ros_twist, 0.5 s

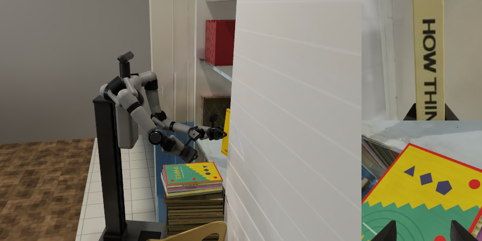R 414 -370 206, 42 74 -52, 75 -61 -27, 38. L 574 -122 219, 67 -70 24, -72 -69 1, 15. Camera 523 -1743 883, -12 93 -34, 99 12 0

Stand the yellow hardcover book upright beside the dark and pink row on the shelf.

right_twist: {linear: {x: -0.005, y: -0.012, z: -0.005}, angular: {x: -0.31, y: 0.41, z: -0.30}}
right_gripper: {position: 0.038}
left_twist: {linear: {x: -0.050, y: 0.205, z: -0.046}, angular: {x: -0.01, y: 0.00, z: 0.85}}
left_gripper: {position: 0.000}
